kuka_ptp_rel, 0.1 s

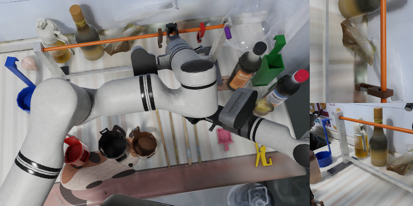R joints 34 72 -114 -101 102 42 -33, 387 -20 177, 31 81 -50, 92 -39 -7, 28. L joints -109 -91 136 55 124 94 2, 530 50 258, 67 24 -71, 66 26 71, 24. Camera 137 6 892, 31 7 -95, 21 -98 0

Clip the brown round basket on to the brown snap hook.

R: PTP_REL {A1 -2.37, A2 3.22, A3 -0.49, A4 -1.72, A5 -1.93, A6 0.56, A7 -3.86}
R: GRIP(27.9)
L: PTP_REL {A1 -0.08, A2 0.06, A3 -0.06, A4 0.10, A5 -0.06, A6 0.11, A7 -0.01}
L: GRIP(25.4)
